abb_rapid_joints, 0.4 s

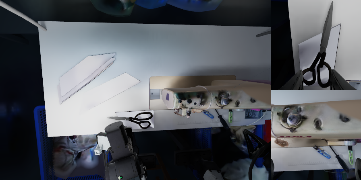R joints -13 76 99 -84 -5 -10, 270 -206 328, 49 -2 -87, -3 -100 1, 98. L joints 17 80 61 -71 1 -76, 218 223 128, 0 -1 -100, 100 4 0, 34. Camera 460 229 695, -11 -11 -99, -2 -99 11
T_ROB_R: MoveAbsJ [-12.9,76.1,98.9,-84.2,-5.5,-10.2], vmax, fine, tool0;
T_ROB_R: g_MoveTo 98.2;
T_ROB_L: MoveAbsJ [16.9,80.1,61.5,-71.2,0.7,-75.7], vmax, fine, tool0;
T_ROB_L: g_MoveTo 34.2;

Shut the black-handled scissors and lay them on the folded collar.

T_ROB_L: MoveAbsJ [22.1,80.1,65.7,-76.1,0.1,-65.6], vmax, fine, tool0;
T_ROB_L: g_MoveTo 34.1;
